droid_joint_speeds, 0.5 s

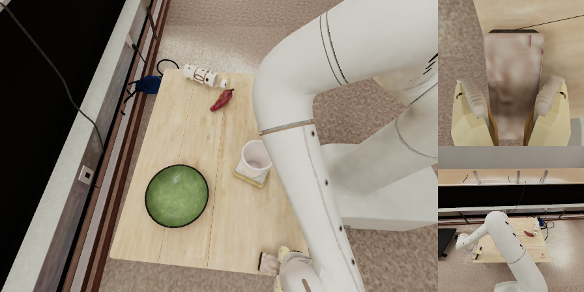R joints 39 53 57 89 -47 66 -59, 374 363 21, 0 -1 -100, -22 -97 0, 89. Camera 559 325 703, 3 -46 -89, -100 -6 0

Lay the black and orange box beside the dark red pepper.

[0.00, 0.00, 0.00, 0.00, 0.00, 0.00, 0.00, 0.76]
